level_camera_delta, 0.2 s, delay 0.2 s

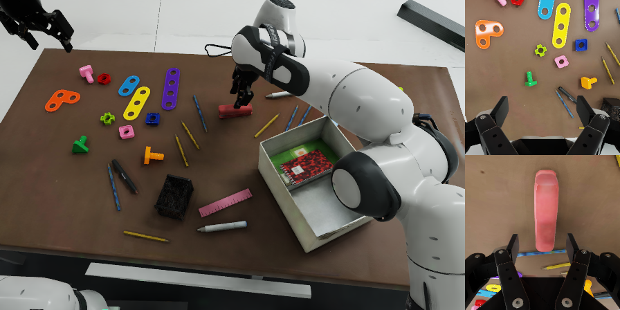R -8 772 671, -34 94 -6, 17 0 -99, 61. L -451 507 608, 1 100 3, 99 -1 -16, 87. Camera 847, -2 86 51, 100 2 0

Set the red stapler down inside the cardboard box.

R499532499500500500499
